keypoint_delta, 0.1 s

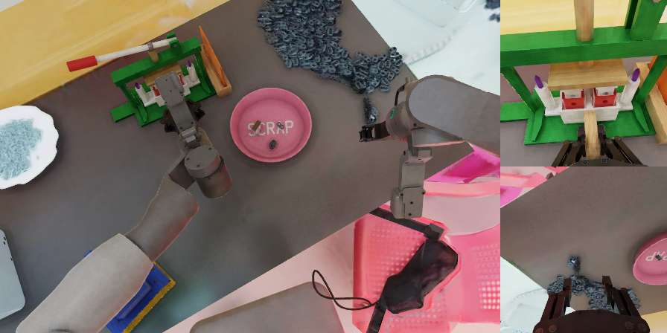R 194 723 299, -1 96 28, -100 1 -7, 39. L -203 819 422, -36 50 79, 91 0 42, 15. Camera 855, -5 95 32, 100 6 0

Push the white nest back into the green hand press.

R500500500505500500496500500 L500501501518500508479500489
